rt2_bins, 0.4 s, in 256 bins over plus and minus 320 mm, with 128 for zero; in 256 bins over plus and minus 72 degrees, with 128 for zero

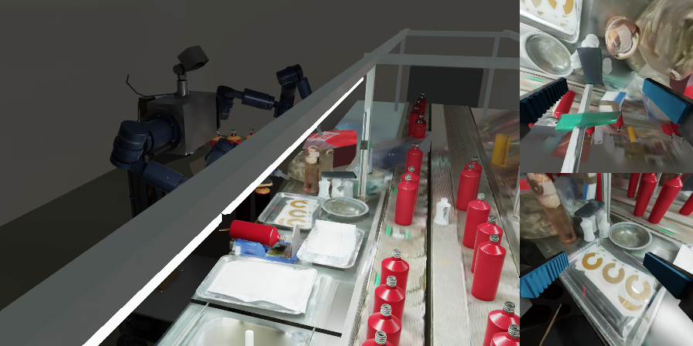R 402 104 198, 61 59 -53, 69 -72 0, 92. L 490 409 319, 32 13 -94, -38 93 0, 92. Camera 950 -1677 881, -32 88 -34, 94 34 0

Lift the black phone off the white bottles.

0 128 128 128 128 128 128 0 131 127 127 128 128 128 1
